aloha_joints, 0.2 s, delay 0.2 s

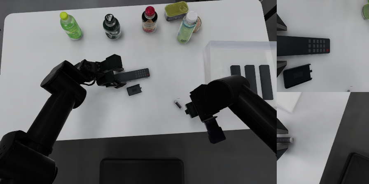R joints -51 -33 71 -70 81 -68 44, 401 -214 19, 4 -10 -99, -39 91 -11, 20. L joints -46 11 -50 -30 -2 0 -54, 538 87 18, 12 -61 -79, -98 -20 0, 56. Camera 304 1 853, 20 2 -98, 1 -100 -2
[-0.801, 0.195, -0.868, -0.527, -0.037, 0.004, -0.948, 0.53, -0.893, -0.570, 1.242, -1.215, 1.414, -1.184, 0.770, 0.19]

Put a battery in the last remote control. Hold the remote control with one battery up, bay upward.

[-0.804, 0.196, -0.880, -0.535, -0.029, 0.007, -0.945, 0.52, -0.891, -0.571, 1.242, -1.215, 1.413, -1.183, 0.771, 0.13]
